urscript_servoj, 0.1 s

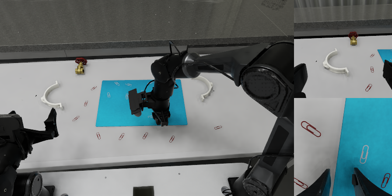R joints 41 104 -64 3 54 -55, 234 -59 35, -1 -1 -100, 99 12 -1, 26. L joints -1 0 0 -1 13 0, 181 295 150, 98 4 -19, 3 -100 -4, 100. Camera -148 -5 596, 64 -2 -76, -4 -100 0
servoj([0.7230, 1.8236, -1.1094, 0.0541, 0.9338, -0.9670]) # right
rq_move(190) # right
servoj([-0.0111, -0.0014, 0.0064, -0.0201, 0.2308, -0.0068]) # left
rq_move(0) # left

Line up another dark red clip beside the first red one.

servoj([0.7442, 1.7126, -0.9617, 0.0538, 0.9011, -1.1543]) # right
rq_move(186) # right
